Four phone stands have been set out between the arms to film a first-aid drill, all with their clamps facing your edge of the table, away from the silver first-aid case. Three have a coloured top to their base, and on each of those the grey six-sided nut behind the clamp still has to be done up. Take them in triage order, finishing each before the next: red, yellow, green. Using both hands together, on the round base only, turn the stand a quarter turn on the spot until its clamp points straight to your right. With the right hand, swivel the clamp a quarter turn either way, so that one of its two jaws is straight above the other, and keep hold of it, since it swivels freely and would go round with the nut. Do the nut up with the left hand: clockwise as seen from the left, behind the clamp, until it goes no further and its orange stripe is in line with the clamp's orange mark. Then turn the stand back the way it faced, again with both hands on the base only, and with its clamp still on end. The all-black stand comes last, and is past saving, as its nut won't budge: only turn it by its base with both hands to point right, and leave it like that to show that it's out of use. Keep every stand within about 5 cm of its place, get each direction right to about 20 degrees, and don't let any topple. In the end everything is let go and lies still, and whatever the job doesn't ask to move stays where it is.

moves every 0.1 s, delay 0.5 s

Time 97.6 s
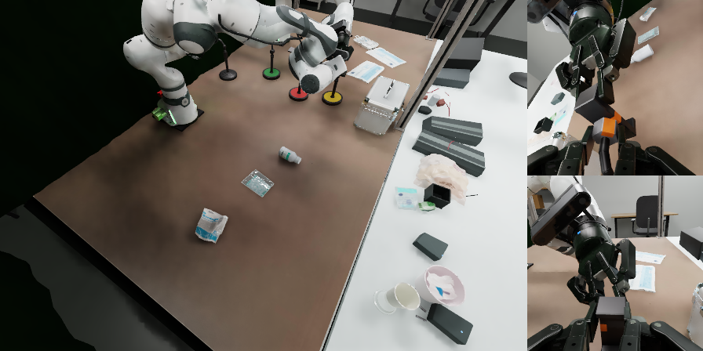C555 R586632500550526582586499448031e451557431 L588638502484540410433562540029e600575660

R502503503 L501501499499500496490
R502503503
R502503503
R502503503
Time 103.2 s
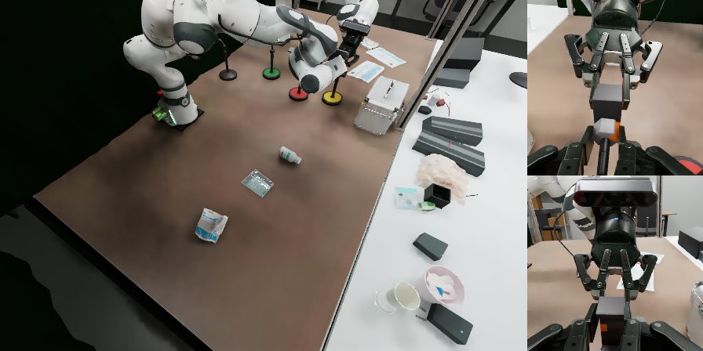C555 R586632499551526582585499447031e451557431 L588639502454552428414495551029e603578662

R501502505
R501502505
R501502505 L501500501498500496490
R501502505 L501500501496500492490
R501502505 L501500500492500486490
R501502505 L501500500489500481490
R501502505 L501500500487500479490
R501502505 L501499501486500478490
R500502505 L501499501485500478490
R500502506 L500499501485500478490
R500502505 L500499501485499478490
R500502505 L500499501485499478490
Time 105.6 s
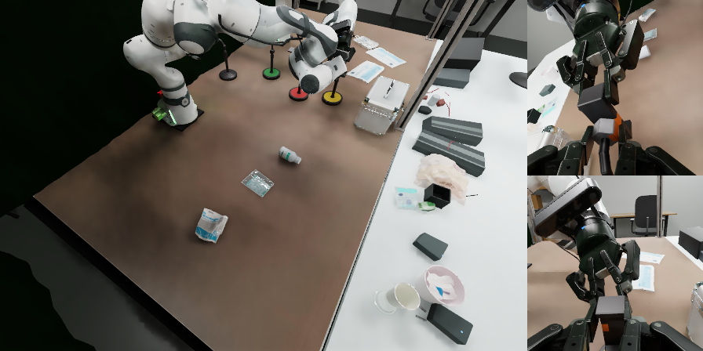C555 R586632500551526582585499448031e451558431 L589638502480546413425549544029e600574661

R503488496 L496499501
R502487493 L496498502
R497485486 L499494509
R493482480 L501490516
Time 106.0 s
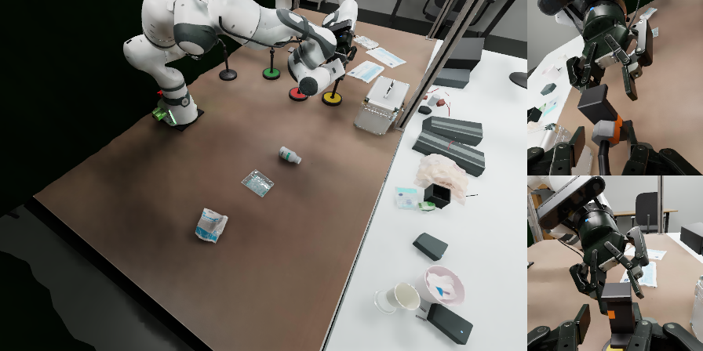C555 R584635500550527582585501448049e451558431 L590638502480546413425549543048e600574661

R485478471 L504485525
R479474466501497498500 L506481532
R481481473501499503500 L508486534500504497500
R487489482501502508500 L509493534500507494500
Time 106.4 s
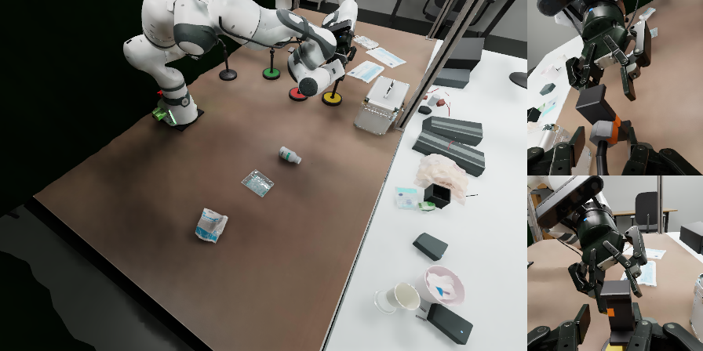C555 R584636499550527582585501447049e451558431 L590639502480546413425549544048e601573662

R492503492502506518500 L512504534501513488500
R496513498503509525500 L515511535500517484500
R499520497503513529500 L515517531499520482500
R502523496503514530500 L514520527498521482500
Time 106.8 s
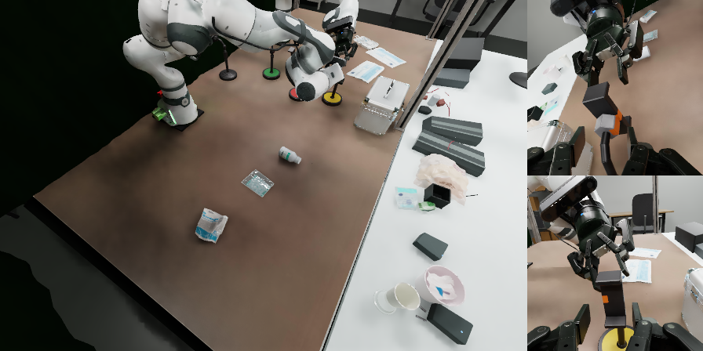C555 R582635490552526582584502446049e448557428 L591636507480545413424549543048e602572667

R503524496503515531500 L511523521497522482500
R504524495503516531500 L508525515497522482500
R505524495503516531500 L508526509497522482500
R507523496503516531500 L508527505497522481500
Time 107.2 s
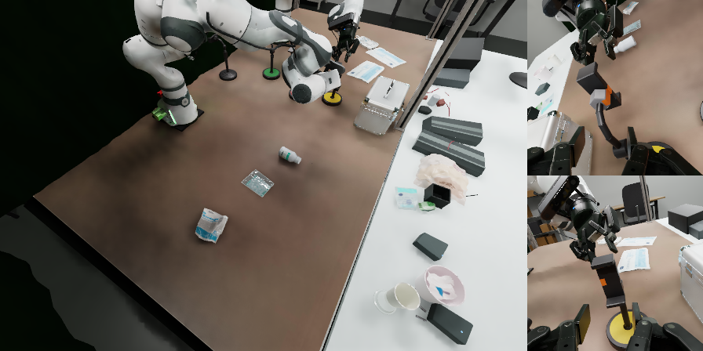C555 R579639486552532579578519441049e446555429 L596638518476552418435554553048e606571676

R510523497504517531500 L508528501498522481500
R513522498504517531500 L509530499499521480500
R515522501504517531500 L509532497499521480500
R517523503505517531500 L508533494499521479500e502520484
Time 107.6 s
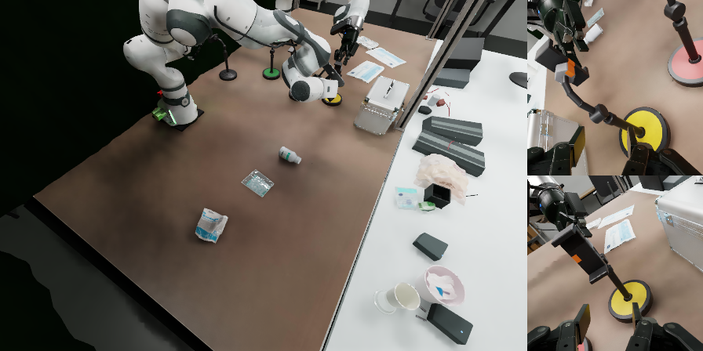C555 R579651485552545573558544431049e450554434 L600648527470560426458562567048e609575684

R520523507505518530500 L506533491500521479500
R522524511506518530500 L504533488500521479500
R522523514506515527500 L503529486500519481500
R522521515506513525500 L503525485499517483500
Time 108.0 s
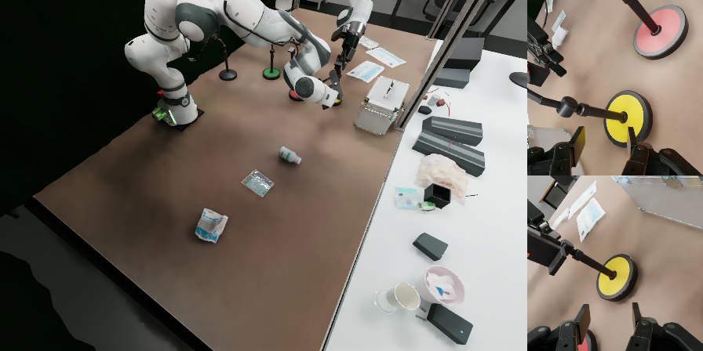C555 R578663483546559566527562426049e454554440 L602657531467567434485565574048e611580684

R520516514506510519500 L502519486499514486500
R518511512505507515500 L503514487498511489500
R515506509504504509500 L503509489498508492500
R512501507503501506500 L503505490498506495500
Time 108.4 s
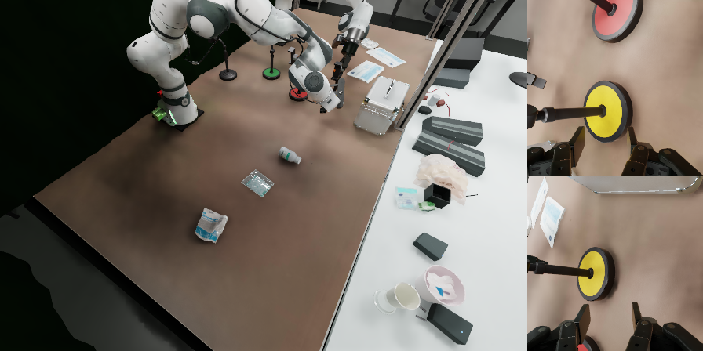C555 R580671484538570560493567426049e460557448 L603667532469576442512563577048e611582680

R509499506503500503500 L502503492498504497500
R507497506503499502500 L502502492498504497500
R506497506503499502500 L501502492497503498500
R506497507503498502500 L500502492497503498500
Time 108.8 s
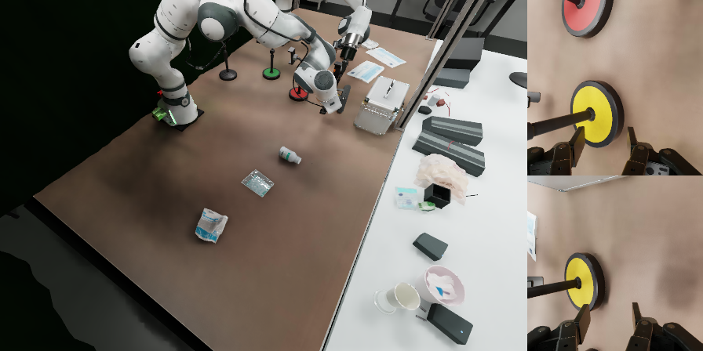C555 R584677486531575558472566430049e465562453 L603673530473580447528559576048e609583676

R506498505 L500501492498503499500
R505499504 L499501493
R503501502 L500501495
L500500498
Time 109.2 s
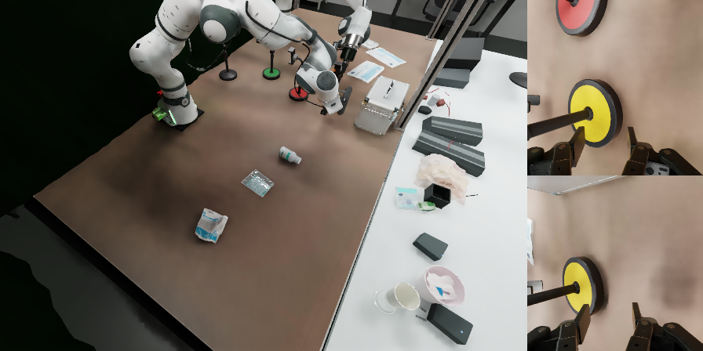C555 R585677486530575558469566431049e466563454 L604673530473581448530559575048e609583675

hold
L500498501
R498498499 L499497501
R498498500 L499497501
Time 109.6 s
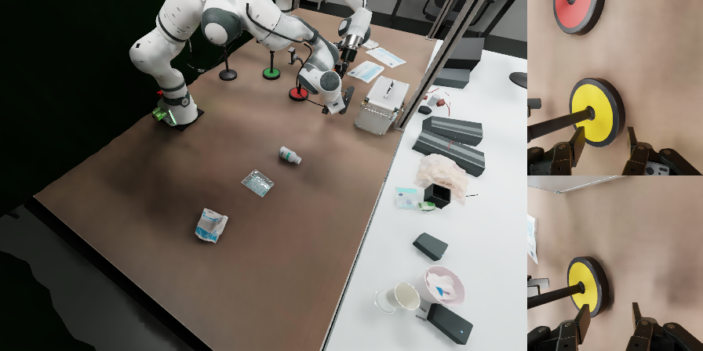C555 R586677488528574561469567432049e467565454 L604674528473581447533559573048e609584674

R498498500 L499497501
R498498500 L499498502
R498498500 L500499502
R498498500 L500499502
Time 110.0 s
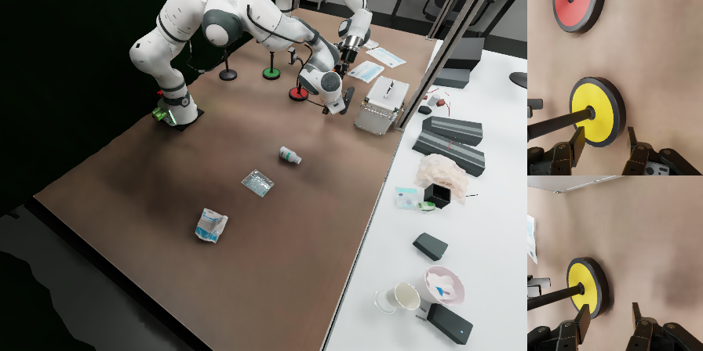C555 R587677488528574561469567433049e467566454 L604674528473580447534560573048e609585673

R498498500 L500500502
R498498500 L500500502
R498498500
R498498500
R498499500 L498500501
R498499500 L498500501
R498500500 L498500501
R498500500
R498501500
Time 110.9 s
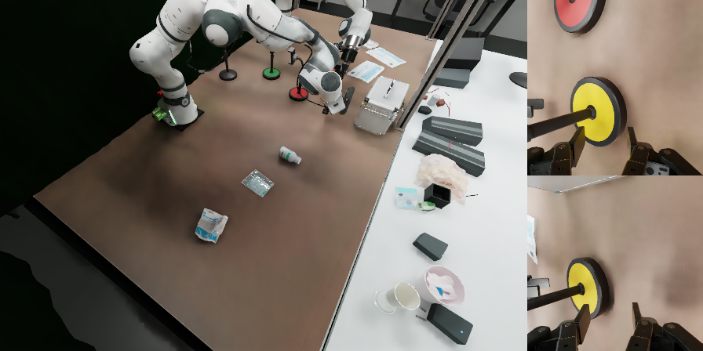C555 R587677488528574561469567432049e467566454 L604674528473580447534560573048e609585673

hold
hold
hold
hold
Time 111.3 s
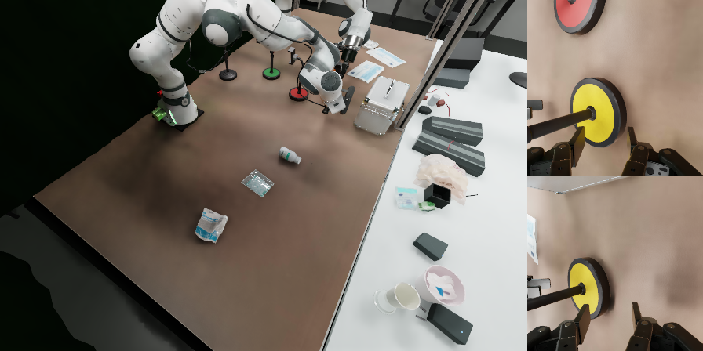C555 R587677488528574561469567432049e467565454 L604674528473580447534559573048e609585674

hold
R513502504500500500494 L490503502499499499494
R525503510500500500494 L480506505498499499494
R537505517500500499494 L471509505
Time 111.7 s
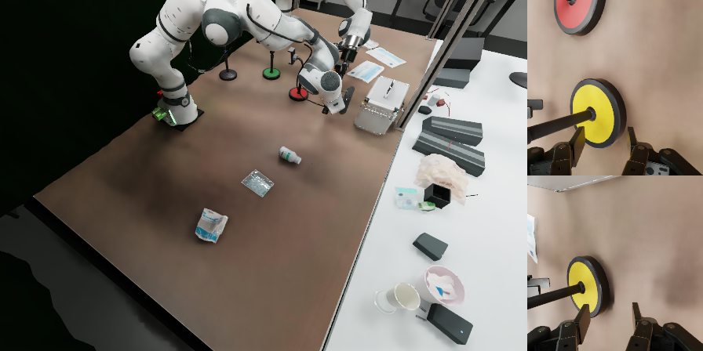C555 R586677488528574561469567432049e467565454 L604674528473580447534560573048e609585674

R547509522 L468511504
R550514526 L470513500
R551517528 L472513496500498498500
R540523524 L484515491500498497500
R530528520 L494517487500498497500
R520528513 L504515487500497497500
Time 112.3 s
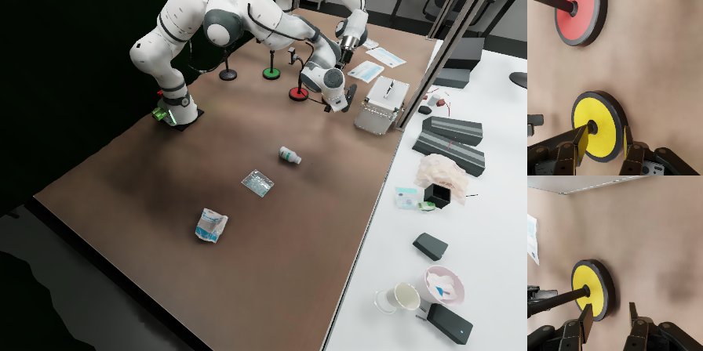C555 R590675490528575560469566432043e469567456 L597675529472580446534561572042e609585674

R515526507 L509513487499497497500
R513519502 L510509488499497497500
R513513500 L508505489498498498500
R512509499 L507503490498498498500
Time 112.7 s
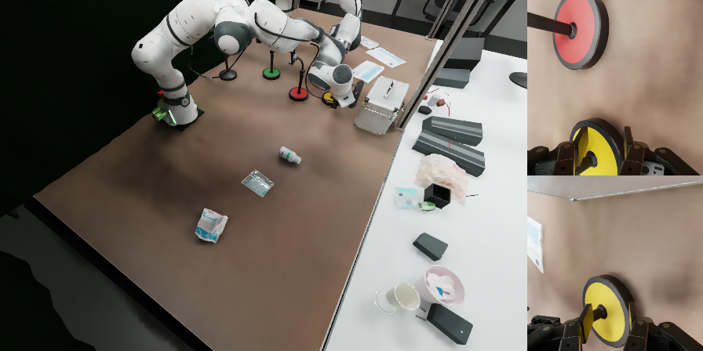C555 R599677499527575560469566431043e473576461 L588680529470579447533561572042e609585671

R511507499 L506503491498498498500
R510508500 L505503491498498498500
R510508500 L505503491498498499500
R509508500 L504503492
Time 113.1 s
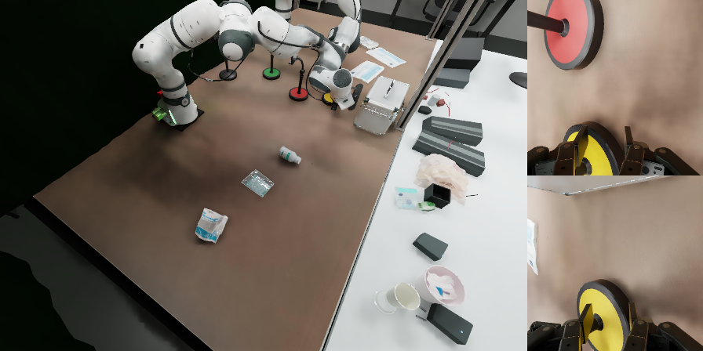C555 R600682502527575561469566432043e475582462 L588683528472580447534560573042e608585669

R508505499 L503502494
R507501499 L501501497
R504499499
hold
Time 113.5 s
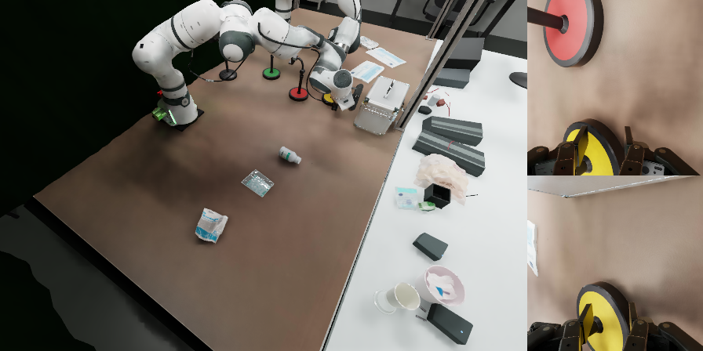C555 R601683502527575561469567432043e476583463 L589683527473580446534560572042e607586668

hold
hold
hold
hold
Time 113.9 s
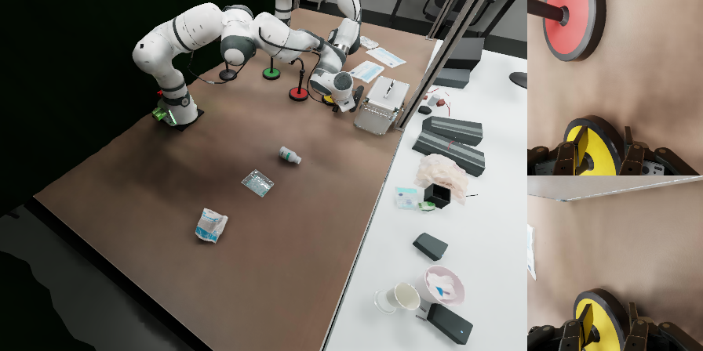C555 R603685501528574561470567432043e476586463 L589684525474580445533561572042e607586666

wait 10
R499499500500500501490 L499499501500500500491
R499499500500500501490 L499499500500500500491
R499499500500500501492 L499499500500500500493
hold
hold
